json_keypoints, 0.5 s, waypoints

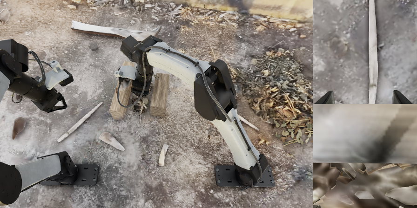R 337 69 51, 2 19 -98, 99 -13 -1, 68. L 213 329 163, 17 -15 -97, -64 -77 1, 47. Camera -80 -6 711, 46 1 -89, 1 -100 -1
{"right": {"points": [335.2, 46.6, 169.2, 293.9, 75.1, 51.7, 380.7, 63.6, 51.0]}, "left": {"points": [192.2, 347.9, 280.0, 191.8, 303.8, 163.5, 234.5, 355.2, 163.1]}}

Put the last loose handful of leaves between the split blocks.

{"right": {"points": [334.3, 45.1, 167.2, 295.8, 73.1, 49.6, 377.5, 62.3, 49.1]}, "left": {"points": [192.2, 348.1, 280.0, 192.0, 304.1, 163.5, 234.3, 354.8, 163.0]}}
